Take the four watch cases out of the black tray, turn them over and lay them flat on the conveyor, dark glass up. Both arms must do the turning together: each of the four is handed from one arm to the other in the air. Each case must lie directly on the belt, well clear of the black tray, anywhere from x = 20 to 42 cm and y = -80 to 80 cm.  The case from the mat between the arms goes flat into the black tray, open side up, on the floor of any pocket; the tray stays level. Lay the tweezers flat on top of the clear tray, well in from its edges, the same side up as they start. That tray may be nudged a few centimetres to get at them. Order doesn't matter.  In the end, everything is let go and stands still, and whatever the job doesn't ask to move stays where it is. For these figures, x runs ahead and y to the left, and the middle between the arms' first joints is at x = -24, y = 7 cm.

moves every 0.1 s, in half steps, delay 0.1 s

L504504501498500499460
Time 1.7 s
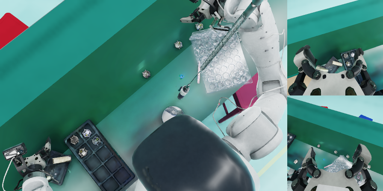C580 R540740380427558536545500589121e621741299 L394767251465558574591502542120e474760161

L506508502497498498460
L524528508486496492460
L540546513477494484476
L563566523467492477488
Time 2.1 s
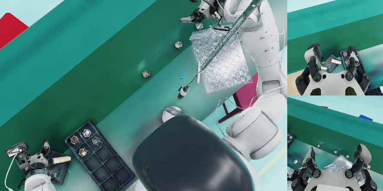C580 R540740380427558536545500589121e621741299 L397772251466565568590501544074e474760162

L576580529460488474500
L587588535458488470500e468500541
L589590536456488468500e406472510
L584594529452490470500
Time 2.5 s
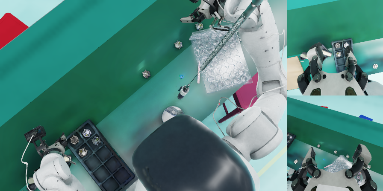C580 R540740380427558536545500589121e621741299 L412789256476587543584496554067e469759170

L578596523449492471500
L563594513452492478500e374422564
L552586515458492482500
L534574511471496488500
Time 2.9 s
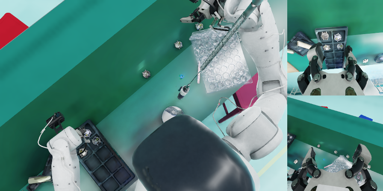C580 R540740380427558536545500589121e621741299 L429808261495599511578497562067e443747175

L523564510483498492500
L509544505492498497500e492490524
L504528501e481482511
L490510497
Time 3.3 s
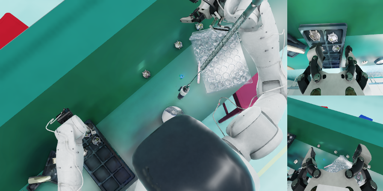C580 R540740380427558536545500589121e621741299 L434819263501600500577499564067e441745185

L496504499
hold
hold
hold
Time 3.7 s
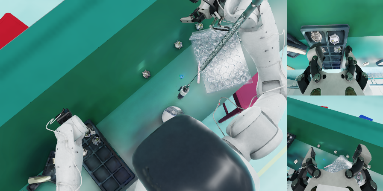C580 R540740380427558536545500589121e621741299 L433820262500600500577500564067e440744185

hold
L500504500500500500475
L500510500500500500475
L502514501500500500484
L503514500e488488506
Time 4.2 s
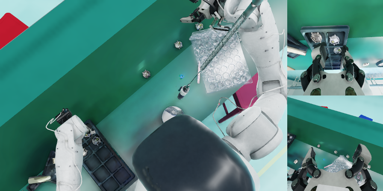C580 R540740380427558536545500589121e621741299 L433821263499600500577501564044e440744186

L503514500e484484505
L491512498
L496514499
L500514500500498500500
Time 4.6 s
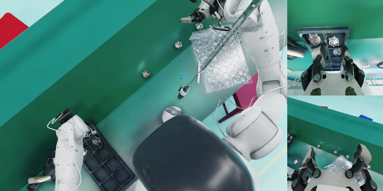C580 R540740380427558536545500589121e621741299 L433824263499600500577500564042e438742187

L502514501
L501514498e492492507
L500514500e489488507
L494514498
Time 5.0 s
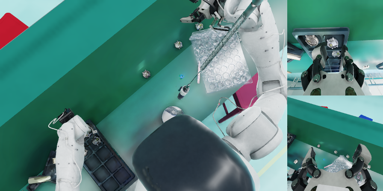C580 R540740380427558536545500589121e621741299 L434827264500600501576500564042e438742188

L496514499
L500510500
L501508498
L504510498
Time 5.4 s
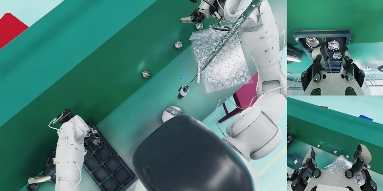C580 R540740380427558536545500589121e621741299 L433829264499600500576500565042e438742189

L504514498
L502514497e495494506
L501510498e494492505
L494502498
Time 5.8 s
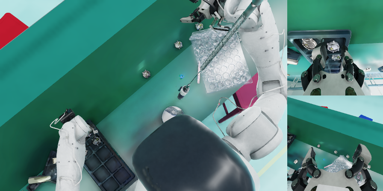C580 R540740380427558536545500589121e621741299 L434831264500600500577500564042e438742189

L496500499
hold
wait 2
L498500499500500500460
L498500499500500500460
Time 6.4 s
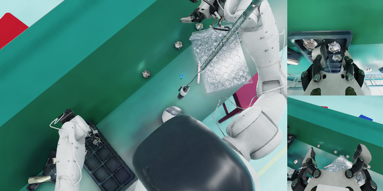C580 R540740380427558536545500589121e621741299 L434831263500600500577500564038e438741190

L500500500500500500467
L500500500500500500467
L500500500500500500467
R498502499497500500460 L500498500
R495504496496500502460 L500496500
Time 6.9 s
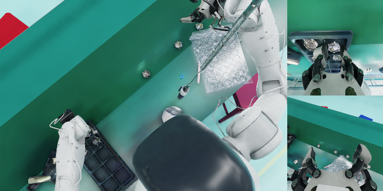C580 R540740380427558536545501589115e621741299 L433831263499600500576500564034e438741189

R484512485486498505460e519478505 L500486500
R474518475475496509475e523470510 L500476500
R465534463463494509487 L505462506506504499490
R454540454453492512500 L510452513508506499490
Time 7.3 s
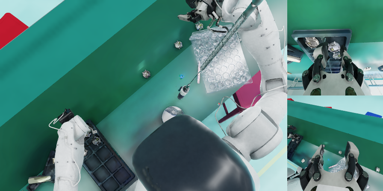C580 R536742376424559527543515589067e623738300 L434828263500600501577500564034e437740188

R448540452451492515500 L526444535524516498490
R448538452449492516500e495484519 L540438553540526498490
R445540450449492516500e495484519 L555434566552534498490
R450544454450492512500 L565434573558538497490
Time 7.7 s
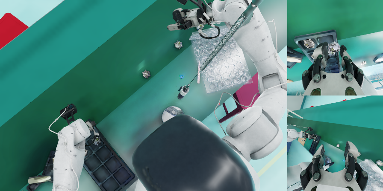C580 R525750366416554501533550580065e620737303 L439817272502598522585487551034e435739182

R447542451448492515500 L571432575561540497490
R445538450448492518500 L570432577561542497490
R445538450449492516500e464520510 L568434576561542497490
R444538451448492515500e464516510 L566434574562540498490
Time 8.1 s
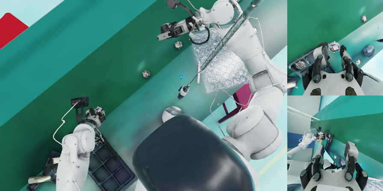C580 R514758355411540478522579558065e614741305 L453802289516578560595471512034e436740174

R446540453449492514500 L565436573560540498490
R444538449449492516500 L565436576560540498490
R445536450449492516500 L564436577561540497490
R447536451451492515500e447524500 L564436577561540497490e530528566
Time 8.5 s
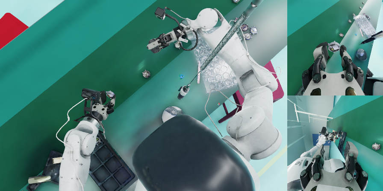C580 R504765345409519462509596526065e605746305 L467787305539545580592474470034e439743178

R449528455462494513500e462516501 L561440578557538499490e535524588
R453524456471496508500 L560438579556536496490
R459512461484498505500 L552450570545530497490
R466504466493498502500 L548466562533522500490
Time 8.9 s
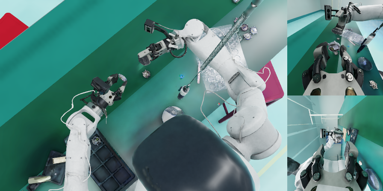C580 R494770336410501456501600502065e597751304 L481774320563509577578492438034e445746194

R478502476 L538482549517512501490
R485502483e508494506 L531492539507506501490
R493502492e511488511 L520498523
R498502496 L513498515
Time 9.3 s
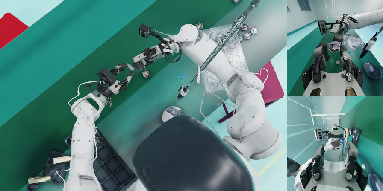C580 R490770332410500456500600500065e596752303 L488770329569500572572500431034e449744208

L505502506e494490508
Le492492504
hold
hold
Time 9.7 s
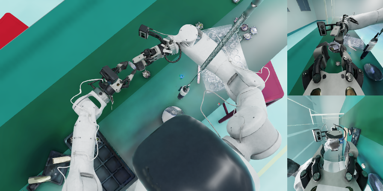C580 R489771332411500455500600500065e597751304 L489770330569500572572500431034e449743210

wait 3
R498500496
R496500489
R494500485
R493504482
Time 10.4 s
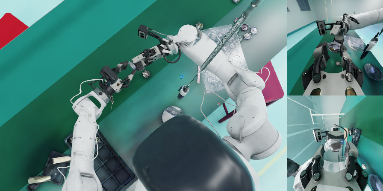C580 R489770331410500456499600500065e597751304 L489770330569500572572500431034e449743210

R496504489498500499460
R499506494498500499460e506494505
R501504498500500500460e506494505
R501502496500498500460
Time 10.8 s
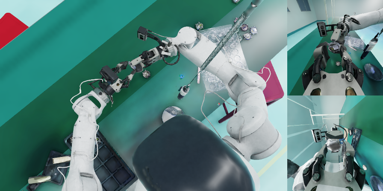C580 R488770329410500456500600500046e598751304 L489770330569500572572501431034e449743210

R501500496500498500460
R501500496500498500460
L500500500500500500532
L500500500500500500532
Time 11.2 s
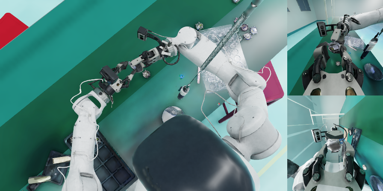C580 R488770329410500456500600500046e598750304 L489770330569500572572501431036e449743210

L500500500500500500528
L500498500500500500509
hold
hold
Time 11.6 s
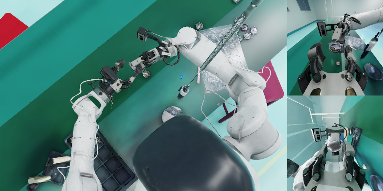C580 R488770329411500455500600500046e598750304 L489771330569501572572501431065e449743210

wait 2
R502500504 L498500499
R504500505 L495500496
R511500511 L487500485e480490487
R518502519 L478502476498498499500e472490478
R524510531508500493490 L462516458489494501500
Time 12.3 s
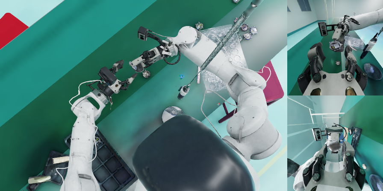C580 R489770330411500455500600500046e598750305 L487770329568500573573500432065e447743207

R526518535517500488490e510474526 L452522445479488501500
R521536534529496479490e510466533 L434538428463476502500
R515554532538494471490 L427546418452468500500
R510558533545492469490 L426554407443464501500
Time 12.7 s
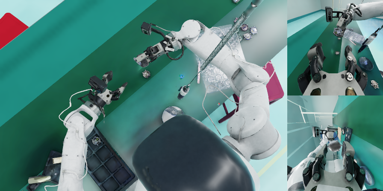C580 R493777336412517455511598515046e599745309 L475777317558517580582487444065e439742192

R510560533546492467490 L424558406440462502500
R507560531547492466490 L424556406439460503500e487480416
R508560529549492467490 L421558406438460502500e492484435
R508558529549492467490 L423554407439460501500
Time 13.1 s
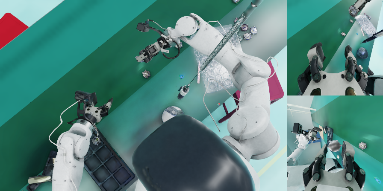C580 R496791343423552462532582547046e599740314 L457790298533554577594471481065e434738173

R508560529547492466490 L417556408440460502500
R506560528547490466490 L419556409440460502500
R506560528547490466490 L417556411438458502500
R503560525547490466490 L416554412439458503500
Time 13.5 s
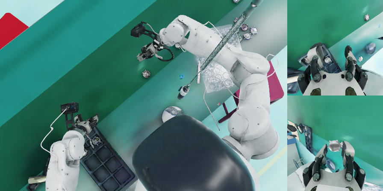C580 R498804350443580482547550573046e596738316 L440803278512585552593473524065e432734169

R503560525546490467490 L418556413439460503500e496502538
R502560520540492471490 L424560421445464503500e500508546
R504562518538494474490 L433560433452466500500
R501560511525494481490 L452556455466478501500
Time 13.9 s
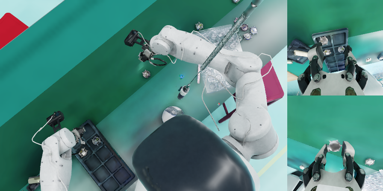C580 R500817356463593508550512586046e591739317 L424815260501599514582491557065e431734175

R502558504514496488490 L468552473479486501500
R502540504506500495490 L488540486490494500500
R501526498 L495526494
R503514500 L500512500
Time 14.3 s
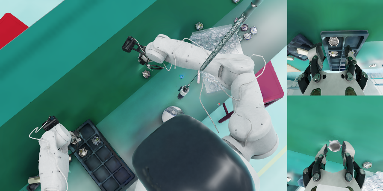C580 R499826357469594516548500588046e586741316 L419824255500600500576500565065e432735181

R504508498 L503506500
R504504498
R504504498
R503504500
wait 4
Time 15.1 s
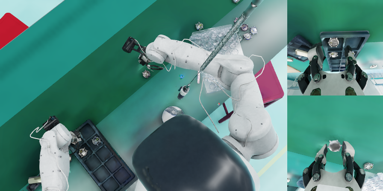C580 R500827357470594516548501587046e586742316 L419825255500600500577500564065e432736182

hold
R500502500 L500504500500500500478
R500506500 L498508499500500500478
R498508499 L498512499500500500485
R500508497 L500514500
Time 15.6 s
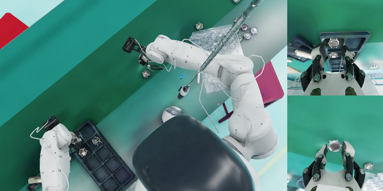C580 R500828357470594516549500587046e586742315 L419826255500600500577500564045e432736182

R500508500 L501512498
R500510500 L501512498
R500510500 L500512500
R500506497 L500508500e495494506
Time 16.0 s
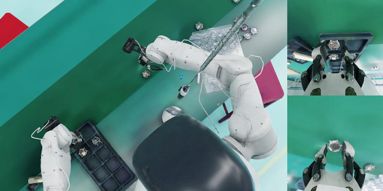C580 R500830357470594516549500587046e585742315 L419828255500600500577500564043e433737183

R501508498 L500508500e495492506
R500510500 L494506498
R500512500 L496508499
R498512499 L499510502
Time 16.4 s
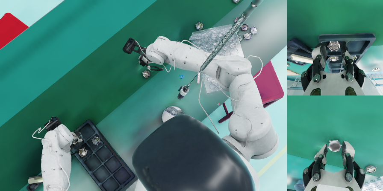C580 R500831357470594516548500587046e585743315 L419830255500600500577500564043e433736184

R500510497 L502506501
R500508497
R500506500
R500506500
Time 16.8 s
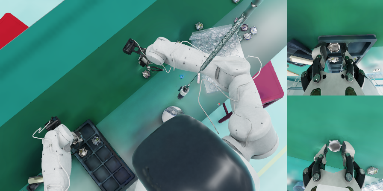C580 R500833357470594516548500587046e584743314 L419831255500600500577500564043e433737184

R500506500
R498506499
R501506498
R501508498
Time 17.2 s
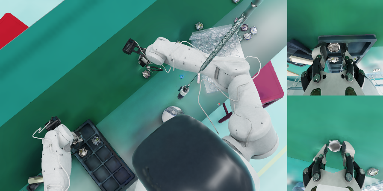C580 R499834358469594516548501587046e583744314 L419831255500600500577500564043e433737184

R500500500
R500500500
hold
hold
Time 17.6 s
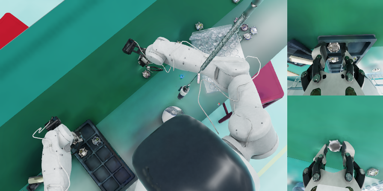C580 R499834358469594516548501587046e583744314 L419831255500600500577500564043e433737184

hold
hold
R500500500500500500519 L500500500500500500460
R500500500502500501519 L500500500500500500460
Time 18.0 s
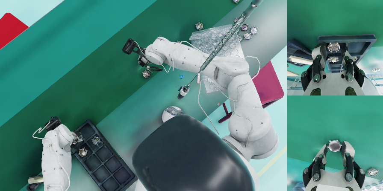C580 R499834358469594516548501587046e583744314 L419831255500600500577500564039e433737184

R500500500502500501517 L500500500500500500467
L500500500500500500467
L500500500500500500467
hold
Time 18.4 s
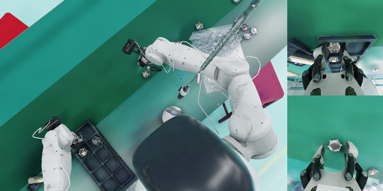C580 R499834358469594517548500588064e583744314 L419831255500600500577500564034e433737184

hold
R500498500 L500498500
R500494500 L500496500
R500478500 L500486500
R500462500497500500500 L499476502
R498444496489502507500 L503460510506504499490
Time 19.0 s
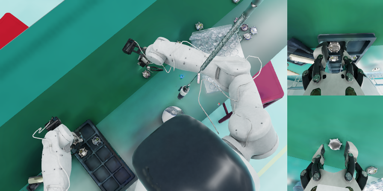C580 R500831357469594516548500588064e585743315 L419830255500600500577500564034e433736183

R495430496485502513500 L509450517510506500490
R496426489473504522500 L529442540527516501490
R495430484464506527500 L549438561540526501490
R501434483460508529500 L571434575551536499490
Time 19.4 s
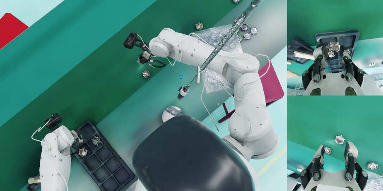C580 R498818354458591502549521585064e591740316 L423820260500599513582492557034e431734178

R501434483458508531500 L582432587558540497490
R502436481458508531500 L587432590561542497490
R502438481455510531500 L587432590562542498490
R502438481455508531500e511514486 L588432589562540498490
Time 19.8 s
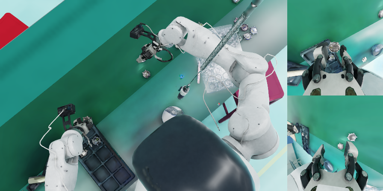C580 R497804349438576478543556570064e596739316 L440806279511585551594473523034e432735170

R502438481455508531500e507518485 L587432587561540497490e523530503
R496436479454508533500 L588432589561542497490e527536521
R499440479455508531500 L583432589561540497490
R499438479455508531500 L583434589561540497490
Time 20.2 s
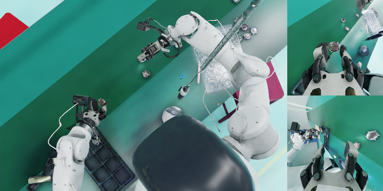C580 R497790344422549461530584545064e598741313 L458791298533554577594471480034e436740172

R500438477455508531500 L583434589561540497490
R497440478458508531500 L583436589560540498490
R496444476460506529500 L578438589557538499490
R489458471467504523500 L569450581545530497490e540506615
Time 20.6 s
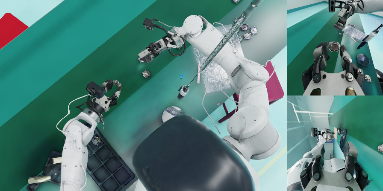C580 R496776340412516455510598515064e599745310 L476777315558517580582488444034e442745188

R483470469477504517500e509508489 L559464571532522497490e539494606
R477482467487502510500e509502495 L542480553518512499490
R477496464 L532492540507506501490
R481498475 L517498523
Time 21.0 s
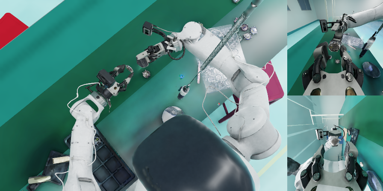C580 R492771334410501456500600501064e600747307 L487771328569500573573500431034e449745206

R488500483 L512498514
R493502492 L505498506
R496500495 L503498502
hold
